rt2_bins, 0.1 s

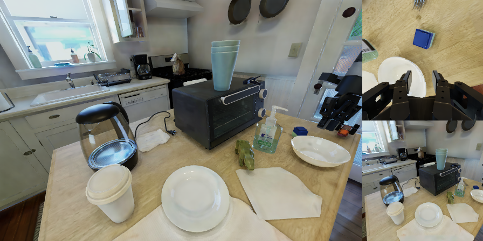R 381 -214 90, 13 30 -94, -48 -81 -33, 35. Camera 379 412 351, 70 -54 -47, -63 -77 -7

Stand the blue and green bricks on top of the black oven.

0 136 127 129 118 134 115 101
